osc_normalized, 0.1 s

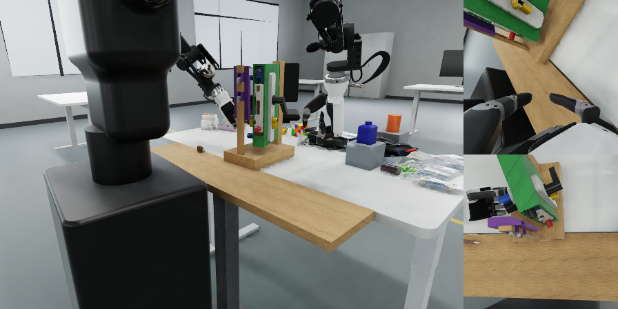R 405 -235 167, -18 77 -61, 57 -42 -70, 21, tips -3 115 203, -4 157 209, -13 120 143, -34 125 145, -52 130 146. L 461 54 165, 31 -95 0, 30 10 -95, 37, tips 11 106 207, 12 163 212, 20 120 144, 41 126 145, 59 131 145. Camera -231 -769 348, 55 78 -30, 81 -58 -1

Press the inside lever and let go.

[0.000, 0.000, 0.000, 0.000, 0.000, 0.000, 0.50, 0.000, 0.000, 0.000, 0.000, 0.000, 0.000, 0.000, 0.000, 0.000, 0.000, 0.000, 0.000, 0.000, 0.000, 0.000, -0.003, -0.014, 0.001, -0.006, -0.011, 0.022, 0.24, 0.000, 0.000, 0.000, 0.000, 0.000, 0.000, 0.000, 0.000, 0.000, 0.000, 0.000, 0.000, 0.000, 0.000, 0.000]
